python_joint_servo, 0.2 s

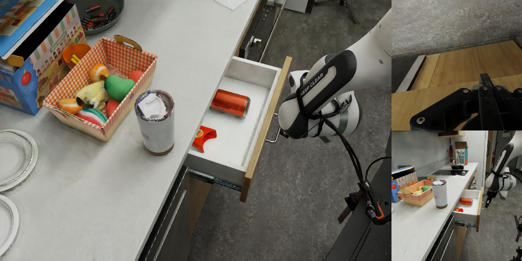R joints -28 28 8 -142 23 181 -49, 470 -185 73, 20 -1 -98, -8 100 -3, 0. Camera 274 493 1041, 35 -44 -83, -79 -62 0
arm.servo_j([-0.481, 0.481, 0.143, -2.471, 0.409, 3.156, -0.856])
arm.gripper.move(0.000)

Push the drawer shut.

arm.servo_j([-0.405, 0.554, 0.133, -2.349, 0.445, 3.168, -0.771])
